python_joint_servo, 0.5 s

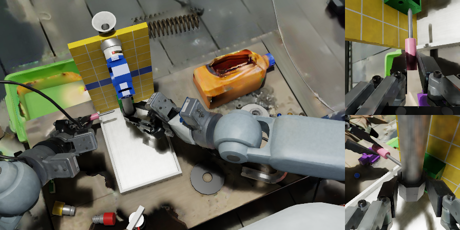R joints -38 40 -31 111 51 -18 14, 487 -25 91, 66 56 -50, 65 -76 0, 34. L joints 31 -36 29 -105 11 14 26, 513 74 77, 54 -55 -64, -73 6 -68, 13. Camera 100 30 984, 35 -15 -92, -39 -92 0
right.servo_j([-0.671, 0.700, -0.541, 1.935, 0.885, -0.313, 0.244])
right.gripper.move(0.034)
left.servo_j([0.535, -0.630, 0.515, -1.828, 0.184, 0.242, 0.452])
left.gripper.move(0.013)

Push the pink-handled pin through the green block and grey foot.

right.gripper.move(0.000)
left.servo_j([0.528, -0.665, 0.522, -1.796, 0.214, 0.232, 0.419])
left.gripper.move(0.000)
